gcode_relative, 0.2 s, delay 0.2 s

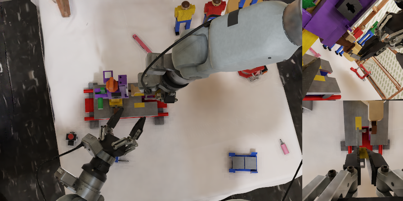R 409 -64 137, 4 21 -98, 98 -20 -1, 13. L 381 6 143, 68 -73 4, -51 -44 74, 99. Camera 107 33 1359, 23 -6 -97, -25 -97 0

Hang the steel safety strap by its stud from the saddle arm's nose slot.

T1 G91 G1 X0.5 Y-0.3 Z0.2 A2.8 B-1.5 C0.0 S0.0
T2 G91 G1 X0.0 Y0.0 Z0.0 A0.0 B0.0 C0.0 S99.3
